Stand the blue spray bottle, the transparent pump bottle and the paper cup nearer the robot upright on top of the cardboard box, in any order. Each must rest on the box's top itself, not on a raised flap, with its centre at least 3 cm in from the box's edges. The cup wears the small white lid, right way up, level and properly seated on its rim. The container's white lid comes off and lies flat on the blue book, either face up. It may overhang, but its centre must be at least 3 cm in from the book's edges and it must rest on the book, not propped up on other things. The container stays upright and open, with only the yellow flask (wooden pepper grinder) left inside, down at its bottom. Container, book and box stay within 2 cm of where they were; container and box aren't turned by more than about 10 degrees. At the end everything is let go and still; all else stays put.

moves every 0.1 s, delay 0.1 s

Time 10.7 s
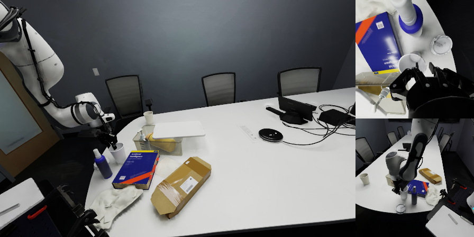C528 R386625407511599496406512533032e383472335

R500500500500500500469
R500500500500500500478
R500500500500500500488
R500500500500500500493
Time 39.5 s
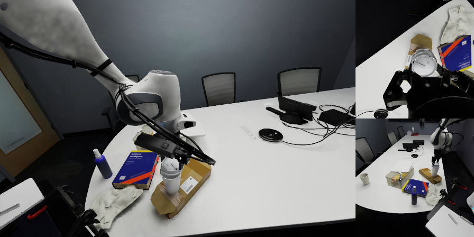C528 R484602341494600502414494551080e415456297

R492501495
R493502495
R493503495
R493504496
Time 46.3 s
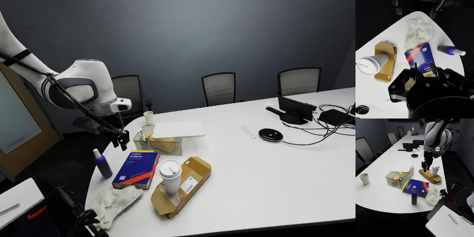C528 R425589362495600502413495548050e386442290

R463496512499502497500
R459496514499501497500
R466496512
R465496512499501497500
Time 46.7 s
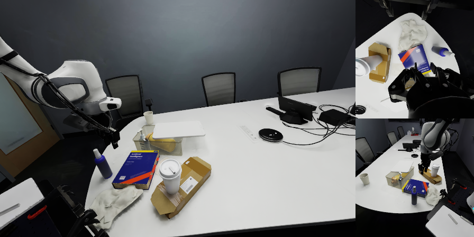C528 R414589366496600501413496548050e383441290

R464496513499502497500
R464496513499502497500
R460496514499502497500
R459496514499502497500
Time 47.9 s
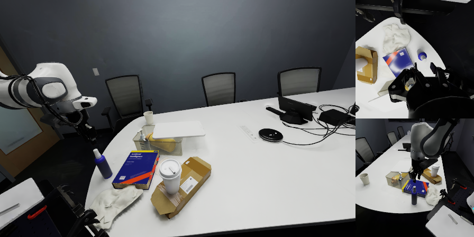C528 R387589374499600501413499549050e377441292

R491516511
R492516511
R494512511
R495512510
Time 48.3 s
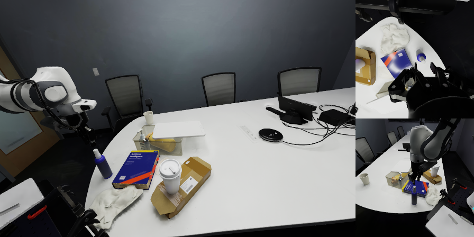C528 R385592375499600501413499549050e379442295

R496512510
R496511510
R496512510
R497513509
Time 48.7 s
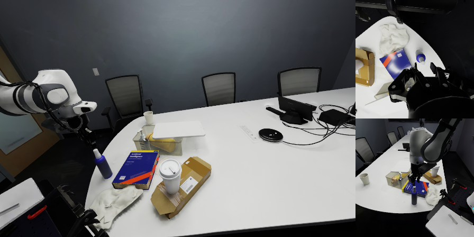C528 R384594375499600501413499549050e380443297

R498512509
R498509509
R498507509
R498505509
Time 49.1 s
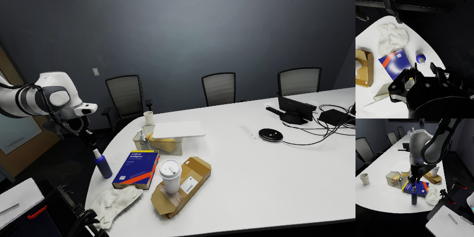C528 R384596375499600501413499549050e380444298

R498505509
R498504508
R498505508
R499505508
R499505508
R499504508
R498504508
R498504508
R498504508
R498504508
R498504508
R498504507
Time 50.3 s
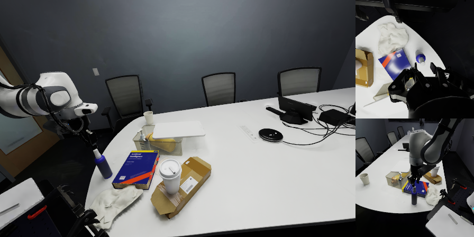C528 R384596376499600501413499549050e381444299

R499504505
R500503503
hold
hold
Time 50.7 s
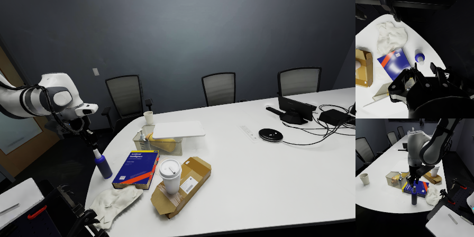C528 R384597377499600500413499550050e381445301

hold
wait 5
R502508499
R503518499
R502518499
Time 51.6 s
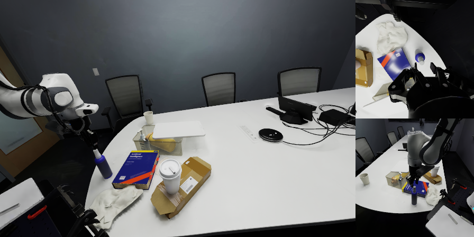C528 R385598377500600500413500550050e382446302

R500523500
R498523502
R498520503
R498518504
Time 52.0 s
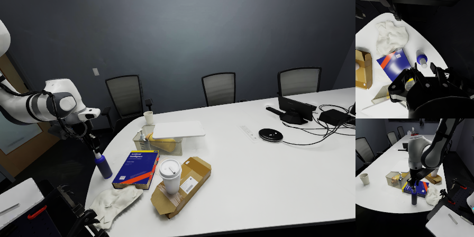C528 R385604376500600500413500550050e383448306

R498516504
R499513504
R498512504
R498512504
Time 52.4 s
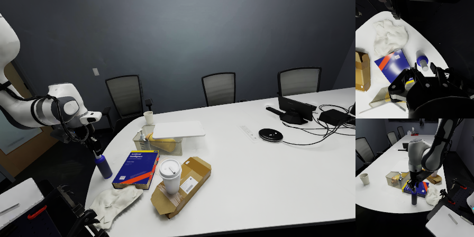C528 R385607376500600499413500550050e385450310

R498510503
R499511503
R499511503
R499509503
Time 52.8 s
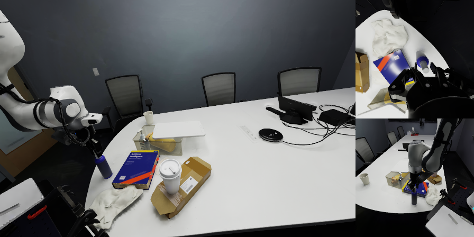C528 R385609376500600500413500550050e385451312

R498507503
R498505503
R498503503
R499503503
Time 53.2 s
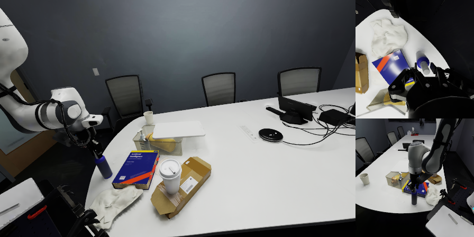C528 R385611376500600499413500550050e385452313

R499502503
R499502503
R499502503
R499503503
R498503502
R499503502
R499502501
R499502502
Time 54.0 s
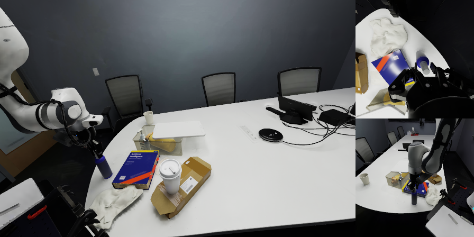C528 R385611377500600500413500550050e385452313

R499501502
R499501502
R499502501
R499502501
R499502501
R499502501
R499501501
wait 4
R499501500500500500460
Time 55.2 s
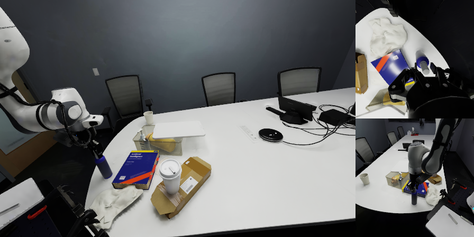C528 R385611377500600500413500550050e385452314

R499501500500500500460
R500500500500500500460
R500500500500500500464
R500500500500500500473
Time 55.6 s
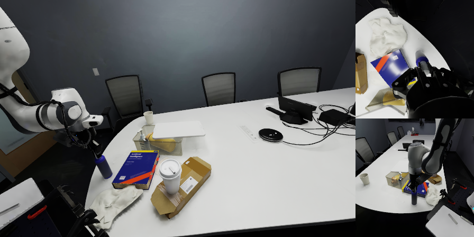C528 R384611377500600500413500550025e385452314

R500500500500500500476
R500500500500500500476
R500500500500500500476
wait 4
R500489500
R500478500
R503459500
R506442499
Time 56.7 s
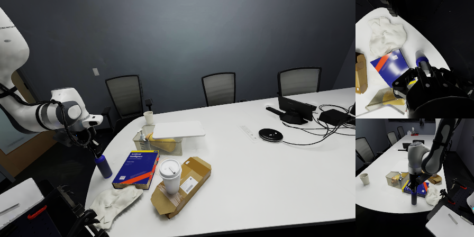C528 R384610378499600501414499551025e385451311

R520438495
R532441491
R542457486
R547473482
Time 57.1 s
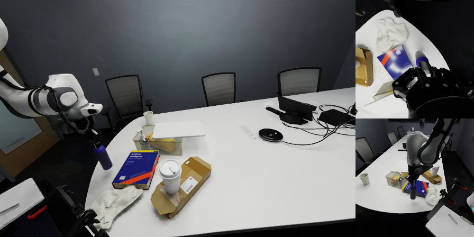C528 R391595380500600501414500551025e383446302

R548484481499498502490
R534491483499498502490
R535492485499498502490
R536492487499498502490
